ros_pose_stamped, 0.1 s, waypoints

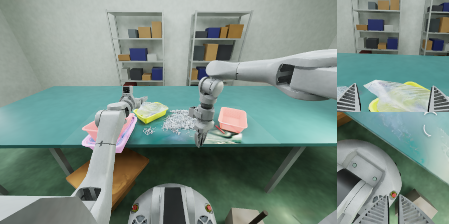R 271 -150 83, 0 0 -100, 58 -82 0, 16. L 518 232 259, 98 1 -22, 1 -100 0, 119. Base. Camera -237 26 586, 87 0 -50, 0 -100 0
right_pose: {position: {x: 0.2714, y: -0.1501, z: 0.0833}, orientation: {x: -0.953, y: -0.302, z: -0.001, w: 0.000}}
right_gripper: {position: 0.0159}
left_pose: {position: {x: 0.5180, y: 0.2322, z: 0.2589}, orientation: {x: -0.780, y: -0.003, z: -0.626, w: 0.001}}
left_gripper: {position: 0.1185}
base: {forward: 0.0000, left: 0.0000, turn_left: 0.000}

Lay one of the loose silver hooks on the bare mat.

right_pose: {position: {x: 0.2713, y: -0.1489, z: 0.0825}, orientation: {x: -0.954, y: -0.300, z: -0.003, w: 0.002}}
right_gripper: {position: 0.0179}
left_pose: {position: {x: 0.5180, y: 0.2323, z: 0.2585}, orientation: {x: -0.785, y: -0.003, z: -0.619, w: 0.001}}
left_gripper: {position: 0.1183}
base: {forward: 0.0200, left: 0.0009, turn_left: 0.002}
